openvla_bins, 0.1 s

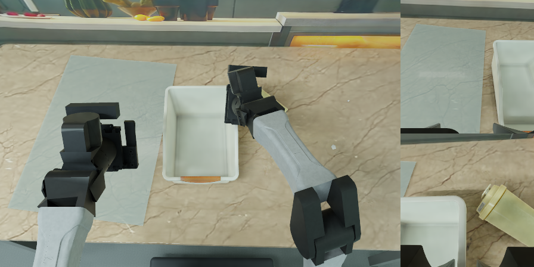R 101 -45 911, -4 -20 98, 100 4 5, 30. L -190 43 740, 2 -34 94, 100 -2 -3, 74. Camera 898, -2 -47 -88

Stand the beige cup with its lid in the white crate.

128 128 128 128 128 128 105 128 128 128 128 128 128 255
